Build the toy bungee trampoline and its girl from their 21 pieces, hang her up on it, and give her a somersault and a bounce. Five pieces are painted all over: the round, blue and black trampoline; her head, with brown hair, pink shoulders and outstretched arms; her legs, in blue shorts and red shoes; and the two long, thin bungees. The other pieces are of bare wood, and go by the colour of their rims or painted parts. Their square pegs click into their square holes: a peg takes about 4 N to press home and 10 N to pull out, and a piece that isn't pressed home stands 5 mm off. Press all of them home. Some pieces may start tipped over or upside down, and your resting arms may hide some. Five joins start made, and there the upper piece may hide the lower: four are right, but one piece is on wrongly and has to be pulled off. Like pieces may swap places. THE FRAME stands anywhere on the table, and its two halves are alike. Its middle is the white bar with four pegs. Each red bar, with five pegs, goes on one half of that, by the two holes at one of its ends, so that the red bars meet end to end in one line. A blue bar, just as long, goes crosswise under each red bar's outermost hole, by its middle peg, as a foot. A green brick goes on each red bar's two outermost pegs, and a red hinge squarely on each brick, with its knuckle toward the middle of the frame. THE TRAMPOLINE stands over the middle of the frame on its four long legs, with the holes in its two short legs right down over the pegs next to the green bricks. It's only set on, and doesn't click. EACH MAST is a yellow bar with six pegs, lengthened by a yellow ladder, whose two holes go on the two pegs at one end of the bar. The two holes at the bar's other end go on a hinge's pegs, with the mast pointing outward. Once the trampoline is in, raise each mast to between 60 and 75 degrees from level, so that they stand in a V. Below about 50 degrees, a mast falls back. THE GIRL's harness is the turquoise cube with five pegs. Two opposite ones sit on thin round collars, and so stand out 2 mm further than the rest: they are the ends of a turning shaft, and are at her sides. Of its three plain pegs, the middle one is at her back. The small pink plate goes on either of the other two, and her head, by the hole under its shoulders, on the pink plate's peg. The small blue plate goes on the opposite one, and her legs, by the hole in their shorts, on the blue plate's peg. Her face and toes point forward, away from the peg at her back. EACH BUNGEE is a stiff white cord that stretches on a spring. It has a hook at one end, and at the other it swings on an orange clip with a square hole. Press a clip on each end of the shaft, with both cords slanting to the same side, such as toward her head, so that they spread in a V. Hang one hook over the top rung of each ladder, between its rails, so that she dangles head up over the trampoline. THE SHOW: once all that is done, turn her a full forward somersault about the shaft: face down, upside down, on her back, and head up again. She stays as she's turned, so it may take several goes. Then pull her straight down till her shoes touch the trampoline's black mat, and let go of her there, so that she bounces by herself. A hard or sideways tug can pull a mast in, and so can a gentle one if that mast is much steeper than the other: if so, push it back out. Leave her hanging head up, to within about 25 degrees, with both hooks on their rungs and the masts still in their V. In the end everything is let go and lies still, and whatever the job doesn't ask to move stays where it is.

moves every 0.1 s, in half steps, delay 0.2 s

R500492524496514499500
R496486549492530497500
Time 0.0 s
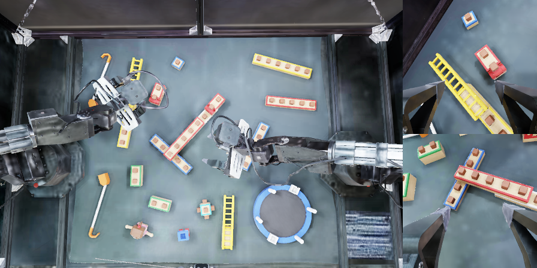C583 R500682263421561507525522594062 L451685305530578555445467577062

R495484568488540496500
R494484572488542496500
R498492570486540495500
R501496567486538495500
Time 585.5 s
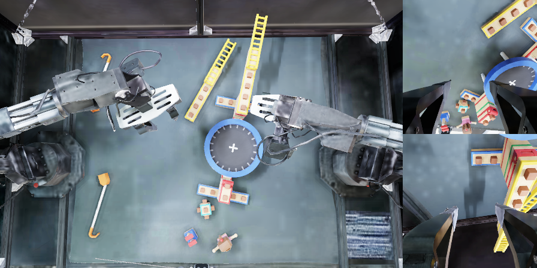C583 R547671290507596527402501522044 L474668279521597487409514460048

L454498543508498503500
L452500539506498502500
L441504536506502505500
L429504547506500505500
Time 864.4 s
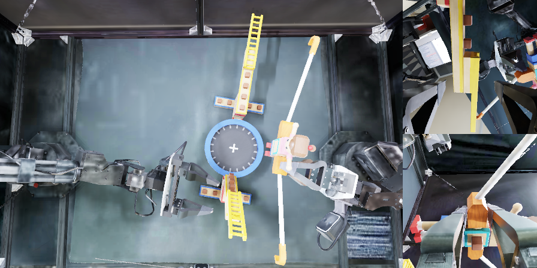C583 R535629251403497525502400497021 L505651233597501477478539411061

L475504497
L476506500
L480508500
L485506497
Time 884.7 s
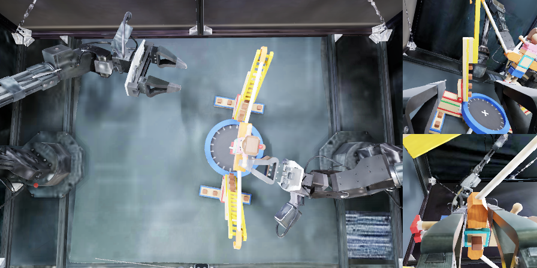C583 R517643252402496521503400496021 L487651304598500482516539591061

R504550508 L503504500
R504544508
R504534508
R505522506
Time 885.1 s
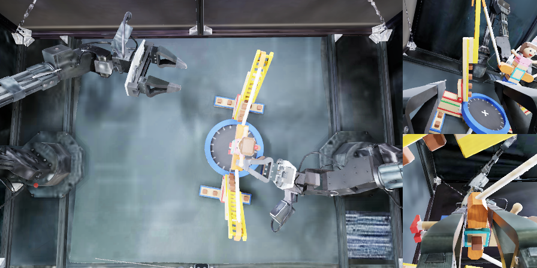C583 R517652253402496521503400496021 L487651304598500482516539591061

R505518506
R505518506
R505516506
R505516506
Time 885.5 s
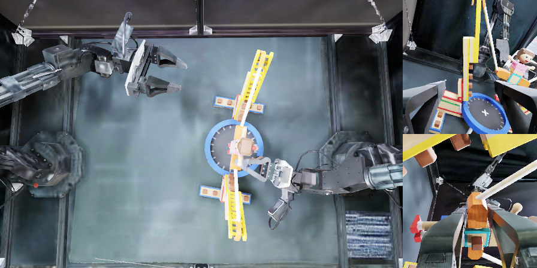C583 R517658253402496521503400496021 L487651304598501482516539591061

R507516507
R507516507
R507512507
R505508506
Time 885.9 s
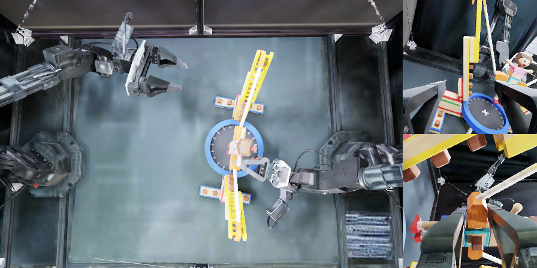C583 R516660253402496521503400496021 L487652304598501482516539591061

R505504506
R507500507
R507500507
R507500507
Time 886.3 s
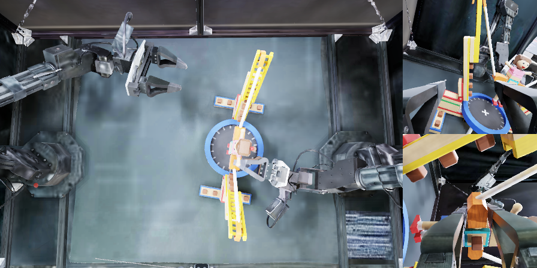C583 R516662253402496521503400495021 L487652304598501482516539591061

R507500507
R507500507
R507500507
R505498506
R504496505
R503496502
R502496501
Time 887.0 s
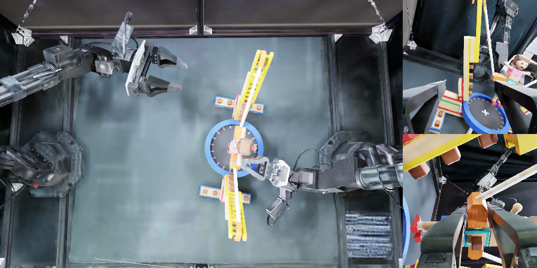C583 R517662253402496521503400496021 L487652304598501482516539591061

R502496501
R502496501
R502496501
R502496501500500503531
R502496501499500502531
R502498501500500500525
R502500501500500500506
hold
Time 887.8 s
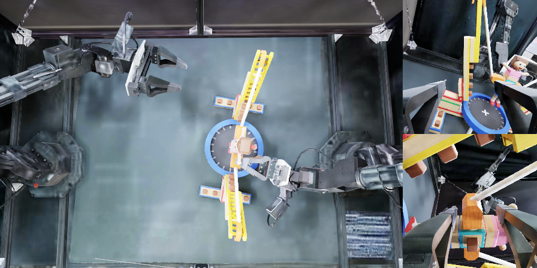C583 R517662254402496521504400496048 L487652304598501482516539591061

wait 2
R517500497
R529500494
R533500489
R528500486
